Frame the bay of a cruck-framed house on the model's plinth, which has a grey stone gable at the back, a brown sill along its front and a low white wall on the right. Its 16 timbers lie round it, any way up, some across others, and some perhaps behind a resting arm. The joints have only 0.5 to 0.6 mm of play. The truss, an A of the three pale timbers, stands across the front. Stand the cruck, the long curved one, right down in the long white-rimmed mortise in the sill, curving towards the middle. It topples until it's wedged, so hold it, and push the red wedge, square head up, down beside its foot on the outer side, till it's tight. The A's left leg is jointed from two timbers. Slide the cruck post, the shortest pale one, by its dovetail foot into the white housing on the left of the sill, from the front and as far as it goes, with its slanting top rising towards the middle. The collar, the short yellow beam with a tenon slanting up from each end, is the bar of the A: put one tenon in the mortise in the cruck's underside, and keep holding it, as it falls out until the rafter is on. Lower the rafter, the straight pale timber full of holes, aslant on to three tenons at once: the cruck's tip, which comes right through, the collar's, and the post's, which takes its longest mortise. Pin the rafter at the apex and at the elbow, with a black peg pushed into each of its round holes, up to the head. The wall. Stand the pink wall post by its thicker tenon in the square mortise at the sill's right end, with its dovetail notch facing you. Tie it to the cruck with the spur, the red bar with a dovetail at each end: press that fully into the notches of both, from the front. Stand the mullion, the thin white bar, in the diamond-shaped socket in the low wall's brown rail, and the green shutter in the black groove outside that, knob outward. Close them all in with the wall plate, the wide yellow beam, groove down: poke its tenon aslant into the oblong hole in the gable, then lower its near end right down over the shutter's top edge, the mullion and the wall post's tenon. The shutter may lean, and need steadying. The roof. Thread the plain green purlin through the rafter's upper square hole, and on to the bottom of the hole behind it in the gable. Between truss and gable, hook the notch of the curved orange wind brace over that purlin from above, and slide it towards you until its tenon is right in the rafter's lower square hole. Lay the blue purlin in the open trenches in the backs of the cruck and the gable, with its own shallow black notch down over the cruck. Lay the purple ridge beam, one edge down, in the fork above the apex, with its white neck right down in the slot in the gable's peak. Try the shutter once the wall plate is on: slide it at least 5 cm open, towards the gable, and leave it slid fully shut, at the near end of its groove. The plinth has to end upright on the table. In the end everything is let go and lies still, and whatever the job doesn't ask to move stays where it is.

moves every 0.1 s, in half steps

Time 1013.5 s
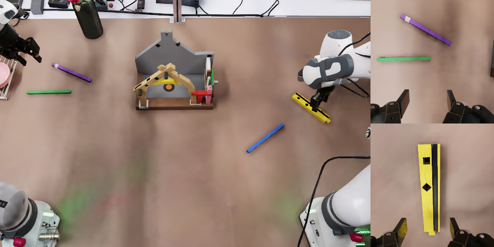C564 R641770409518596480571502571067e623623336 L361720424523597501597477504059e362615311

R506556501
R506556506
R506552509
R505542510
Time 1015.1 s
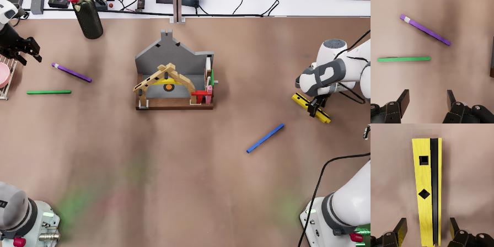C564 R642779408518596481571500570067e621626342 L362720424523597501597477504059e362615311

R500518507
R500508507
R499500509
R500496507
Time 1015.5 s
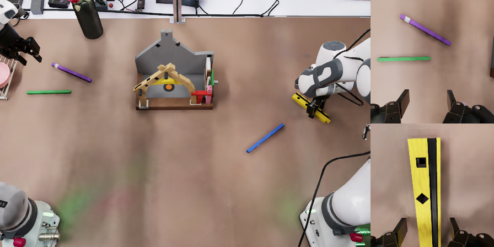C564 R642781408518597481571501570067e621628344 L362720424523597501597477504059e362615311

R500494504
R500496500
R499496497
R500498496
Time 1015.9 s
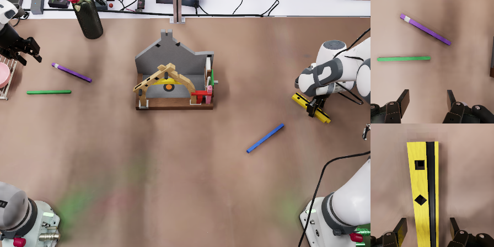C564 R642781409518597481571501571067e621628344 L362720424523597501597477504059e362615311

R500498496
R500498496
R500498496
R500498496
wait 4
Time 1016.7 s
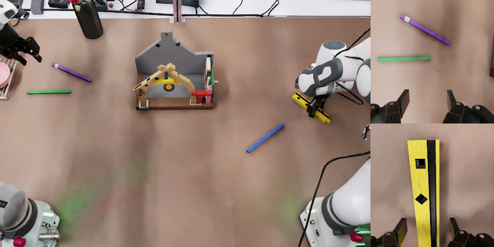C564 R642781409518597481571501571067e621628344 L362720424523597501597477504059e362615311

R500498500500500500460
R500498500500500500460
R500498500500500500460
R500498500500500500460
